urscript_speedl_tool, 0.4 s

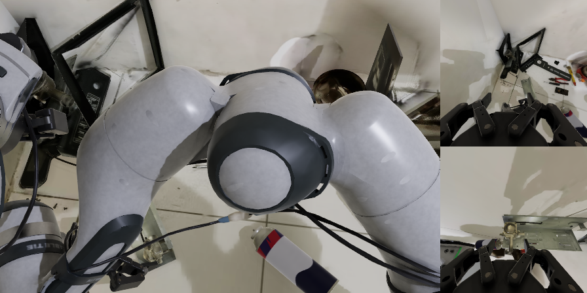R -144 906 322, 68 65 33, -45 2 89, 75. L -286 582 371, -12 89 44, 98 3 22, 89. Camera 976, 0 85 52, 100 0 0

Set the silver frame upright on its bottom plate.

speedl(in_tool([0.021, 0.000, 0.035, 0.00, 0.00, 0.01]), a=5) # right
rq_move(41) # right
speedl(in_tool([0.000, 0.000, 0.000, 0.00, 0.00, 0.00]), a=5) # left
rq_move(1) # left
